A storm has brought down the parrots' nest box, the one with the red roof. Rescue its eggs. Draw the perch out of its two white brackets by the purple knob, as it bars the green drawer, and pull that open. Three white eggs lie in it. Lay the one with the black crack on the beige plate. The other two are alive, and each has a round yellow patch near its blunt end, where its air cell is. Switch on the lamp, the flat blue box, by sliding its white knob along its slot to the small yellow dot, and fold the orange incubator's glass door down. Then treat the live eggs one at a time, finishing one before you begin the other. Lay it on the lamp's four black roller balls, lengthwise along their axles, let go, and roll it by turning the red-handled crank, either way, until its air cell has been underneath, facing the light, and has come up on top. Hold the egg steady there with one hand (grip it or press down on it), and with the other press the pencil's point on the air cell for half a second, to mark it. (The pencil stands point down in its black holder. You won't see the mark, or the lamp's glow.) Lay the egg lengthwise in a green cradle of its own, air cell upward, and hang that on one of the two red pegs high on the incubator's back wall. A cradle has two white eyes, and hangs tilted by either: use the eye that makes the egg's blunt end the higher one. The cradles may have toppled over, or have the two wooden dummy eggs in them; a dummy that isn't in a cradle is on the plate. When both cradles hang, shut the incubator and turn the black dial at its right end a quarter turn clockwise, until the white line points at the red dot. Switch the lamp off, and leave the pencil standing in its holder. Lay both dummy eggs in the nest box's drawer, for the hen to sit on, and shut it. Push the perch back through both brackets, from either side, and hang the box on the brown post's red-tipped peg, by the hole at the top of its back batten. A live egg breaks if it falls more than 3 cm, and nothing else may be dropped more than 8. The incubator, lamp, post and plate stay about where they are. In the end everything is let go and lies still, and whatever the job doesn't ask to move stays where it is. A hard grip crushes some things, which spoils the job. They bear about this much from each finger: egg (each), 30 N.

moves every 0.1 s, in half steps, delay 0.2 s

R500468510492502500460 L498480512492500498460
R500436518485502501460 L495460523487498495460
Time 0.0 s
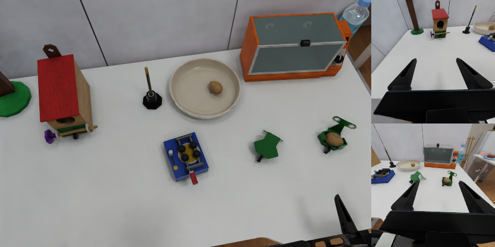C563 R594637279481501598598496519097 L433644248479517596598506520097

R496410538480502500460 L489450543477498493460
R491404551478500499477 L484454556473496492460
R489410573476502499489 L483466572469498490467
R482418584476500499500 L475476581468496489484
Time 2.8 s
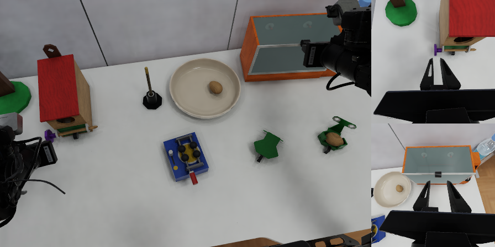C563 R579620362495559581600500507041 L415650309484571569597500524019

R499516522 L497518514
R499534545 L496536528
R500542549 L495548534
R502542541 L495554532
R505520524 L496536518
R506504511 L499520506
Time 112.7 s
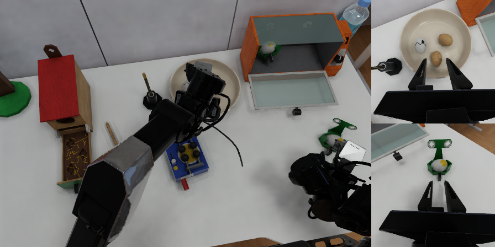C563 R595660308543552574586501450029 L513654347516571569597500478047

R534530523 L505564515
R520518514 L500540510
R512510502 L497518505
R504502499498502500494 L498504502500500500494
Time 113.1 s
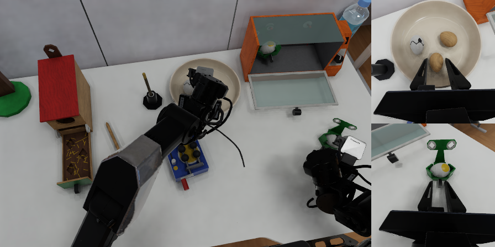C563 R600665313541552575587501451029 L515664350514571569598500480044

R504500499498502500494 L498500502500500500494
R502500500500500500488 L498500502500500500488
R502498502502500500488 L498500502500500500488
R502500502500502500490 L498502500498500500491
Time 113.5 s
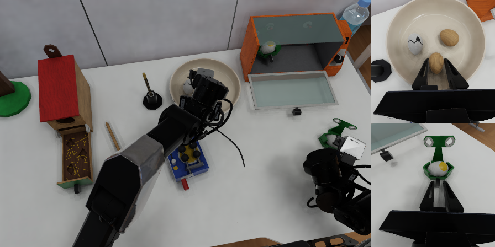C563 R600666313542552574587500451020 L515664350514571569598500480034

R502502498498500500492 L498500500498500500492
R500500500500500500494 L500500502500500500494
R500500500500500500495 L500500502500500500494
R500500502500500500495 L500500500500498500504
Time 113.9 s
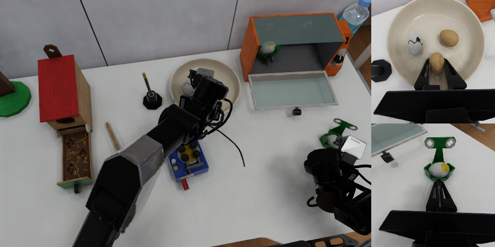C563 R600665313542552574587500451008 L515664350514571569598500480033

R500500500500500500495
R500500500500500500504
hold
hold
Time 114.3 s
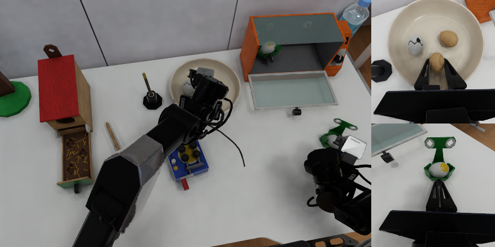C563 R600665313542552574587500451008 L515663350514570570598500480033

hold
R500470500 L497468485
R500442502 L494436470
R492416537502486490500 L470424467502502498500
R484406576504472482500 L452428467505504497500
R484424605501464474500 L428452463
R485444620499456465500 L411464465502500500500
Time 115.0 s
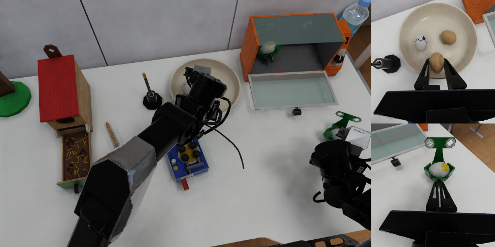C563 R599656316539553575591490459008 L512656345514571569598500480033

R486464628498456463500 L398468460502502500500
R488476628496456460500 L391468455
R488488624498466471500 L376470448502502498500
R491498621500476480500 L368472446504504499500
